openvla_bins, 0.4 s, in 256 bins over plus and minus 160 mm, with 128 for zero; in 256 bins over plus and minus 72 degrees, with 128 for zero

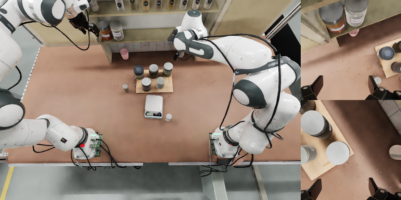R 207 -334 982, -5 29 95, 51 -81 28, 84. L -351 -394 771, 10 12 99, 94 31 -13, 84. Camera 1048, -1 -36 -93

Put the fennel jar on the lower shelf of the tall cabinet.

116 148 160 126 127 114 255 128 128 128 128 128 128 255
